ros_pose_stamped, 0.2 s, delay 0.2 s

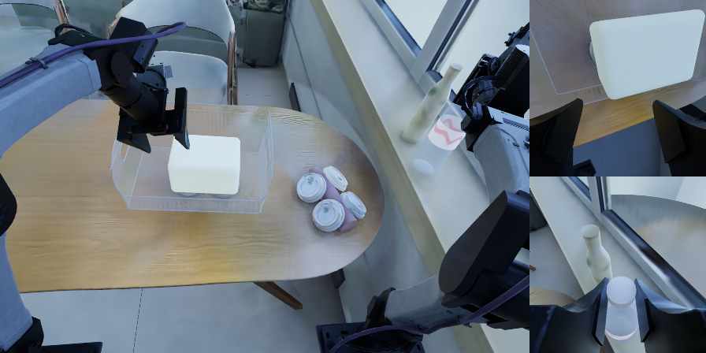R 394 -547 326, 83 -55 -13, -55 -83 -1, 31. L 377 100 175, 33 -35 -88, -17 -94 31, 87. Camera -127 2 679, 63 -16 -76, -10 -99 12
right_pose: {position: {x: 0.3936, y: -0.5468, z: 0.3256}, orientation: {x: 0.720, y: -0.219, z: 0.631, w: 0.187}}
right_gripper: {position: 0.0311}
left_pose: {position: {x: 0.3767, y: 0.1003, z: 0.1747}, orientation: {x: 0.967, y: -0.058, z: 0.181, w: 0.170}}
left_gripper: {position: 0.0866}

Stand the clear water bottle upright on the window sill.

right_pose: {position: {x: 0.4014, y: -0.5664, z: 0.3196}, orientation: {x: 0.694, y: -0.203, z: 0.663, w: 0.194}}
right_gripper: {position: 0.0000}
left_pose: {position: {x: 0.3900, y: 0.1166, z: 0.1835}, orientation: {x: 0.962, y: -0.065, z: 0.229, w: 0.135}}
left_gripper: {position: 0.0870}
